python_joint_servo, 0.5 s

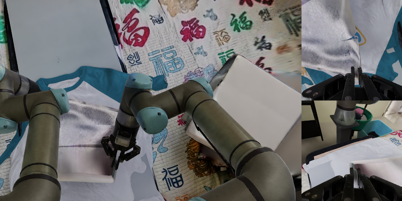R joints 97 -74 107 -94 -60 28, 376 70 147, -49 44 -75, 50 85 17, 10. L joints 84 -61 92 -128 -107 21, 672 242 132, 8 -29 -95, 46 86 -23, 10. Camera 91 35 1300, 37 -11 -92, -29 -96 0
right.servo_j([1.697, -1.285, 1.874, -1.647, -1.053, 0.481])
right.gripper.move(0.010)
left.servo_j([1.471, -1.064, 1.605, -2.235, -1.874, 0.373])
left.gripper.move(0.010)

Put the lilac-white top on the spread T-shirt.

right.servo_j([1.717, -1.248, 1.880, -1.700, -1.042, 0.501])
right.gripper.move(0.000)
left.servo_j([1.489, -1.036, 1.611, -2.262, -1.876, 0.392])
left.gripper.move(0.000)
